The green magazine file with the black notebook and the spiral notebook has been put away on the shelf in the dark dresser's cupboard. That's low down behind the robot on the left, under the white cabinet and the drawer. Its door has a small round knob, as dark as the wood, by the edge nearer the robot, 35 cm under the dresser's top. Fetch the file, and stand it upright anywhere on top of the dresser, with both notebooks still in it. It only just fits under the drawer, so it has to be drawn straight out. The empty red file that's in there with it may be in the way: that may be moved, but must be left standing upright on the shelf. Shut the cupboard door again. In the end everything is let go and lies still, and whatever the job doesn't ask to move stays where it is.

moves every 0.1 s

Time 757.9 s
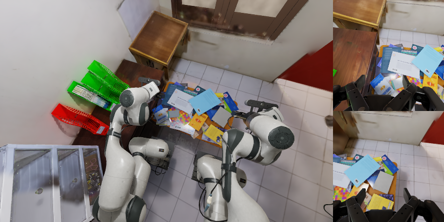C571 R584684298516587546595498470089e525639157 L453684341515587547596499470089e427638190

L494503496498497498461
L489505492497495496461
L479511482494490492464
L471514474491485488474
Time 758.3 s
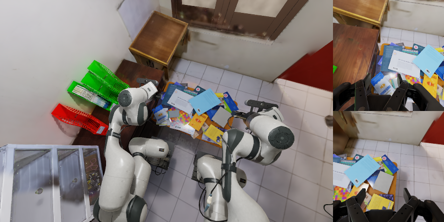C571 R584684298516587546595498470089e525639157 L449686339515588545597495475061e428638190

L467516467490482485484
L467515463490481483494
L478511469493486486500
L480511469494485486500
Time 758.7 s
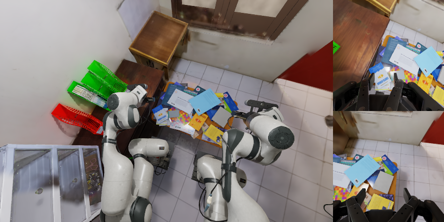C571 R584684298516587546595498470089e525639157 L438691331520590539598482493050e433642186

L480512467493484486500
L485509472494487488500
L483510470494486487500
L481511468494484486500
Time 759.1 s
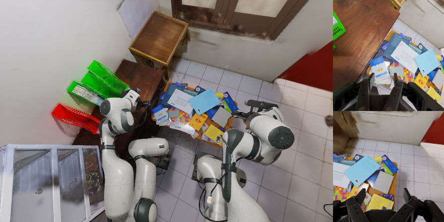C571 R584684298516587546595498470089e525639157 L431695324524590535595471508050e438646183

L486508473495486488500
L484509470495485487500
L483510467494483486500
L488508473495486489500
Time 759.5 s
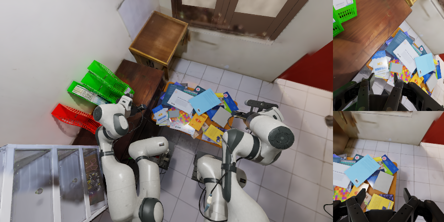C571 R584684298516587546595498470089e525639157 L425698317529590533590463522050e444649181

L486509470495485488500
L484510467494483488500
L488508472495486490500
L485509468495485489500
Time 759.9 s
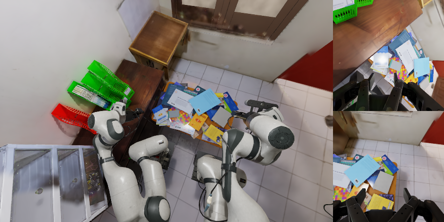C571 R584684298516587546595498470089e525639157 L419701309535588533580454539050e453651181

L483511464494483489500
L487509470495486491500
L486509467495484491500
L485510464494482490500
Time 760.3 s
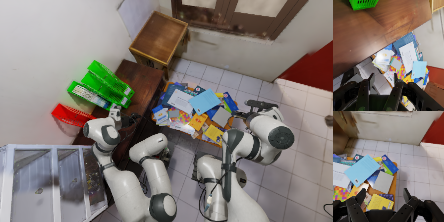C571 R584684298516587546595498470089e525639157 L414704301539586534568448553050e461652183

L489508470495486492500
L488509467495484491500
L488509463495482489500
L491507470495486491500
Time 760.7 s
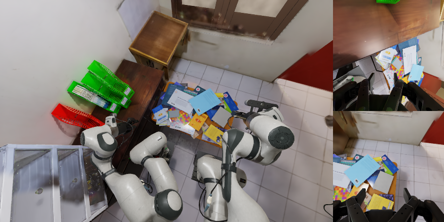C571 R584684298516587546595498470089e525639157 L410707293541584536555446563050e468653185

L490508465495484491500
L489509462494482490500
L491507468495486492500
L490507464495484490500
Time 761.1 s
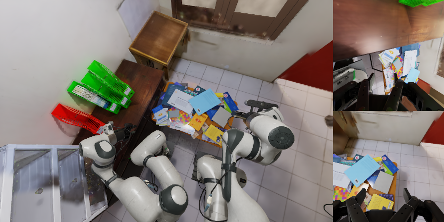C571 R584684298516587546595498470089e525639157 L407710284542582540539444573050e476654189

L489508460495482489500
L491506466495485491500
L491506462495484490500
L491506457495482489500
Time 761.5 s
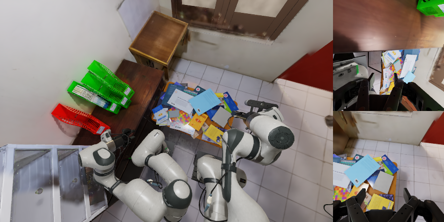C571 R584684298516587546595498470089e525639157 L404713275542579545520444580050e484654194

L493504464495485491500
L493505460496483490500
L493507457495481489500
L495506464496485491500
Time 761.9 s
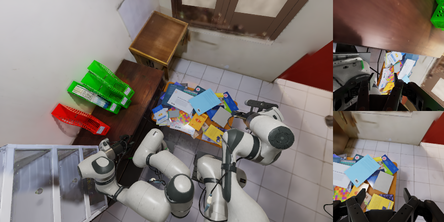C571 R584684298516587546595498470089e525639157 L402715266540577549503445583050e488652199

L496506460497484490500
L497507456496482489500
L498505463497485491500
L499507459497483490500
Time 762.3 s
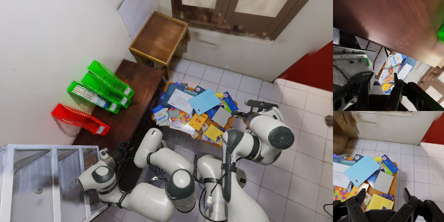C571 R584684298516587546595498470089e525639157 L400718255536575555483447583050e492649205

L499508455497482489500
L500506463498485491500
L501508459498484490500
L502509456498482489500
